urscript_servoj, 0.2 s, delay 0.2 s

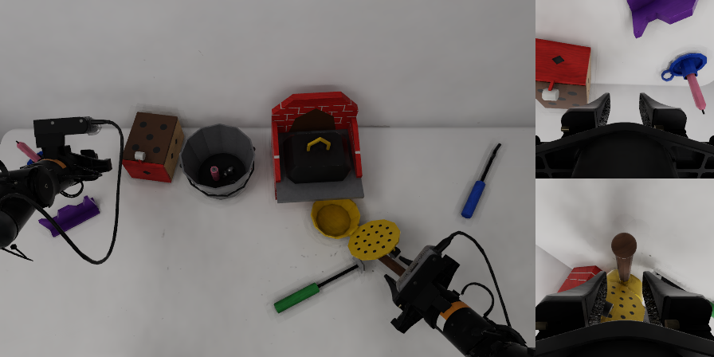R joints -1 93 -17 -36 -33 -20, 304 -235 62, 67 29 -68, -68 60 -41, 35. L joints 8 114 -74 -4 16 3, 505 351 116, 63 8 -77, -10 99 2, 38. Camera 143 -3 776, 44 0 -90, 0 -100 0
servoj([-0.0156, 1.6183, -0.2896, -0.6210, -0.5707, -0.3549]) # right
rq_move(165) # right
servoj([0.1451, 1.9828, -1.2915, -0.0630, 0.2792, 0.0610]) # left
rq_move(159) # left

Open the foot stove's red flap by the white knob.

servoj([-0.0172, 1.6108, -0.2866, -0.6215, -0.5675, -0.3486]) # right
rq_move(164) # right
servoj([0.0434, 2.0235, -1.5175, -0.0886, 0.6296, 0.1118]) # left
rq_move(158) # left
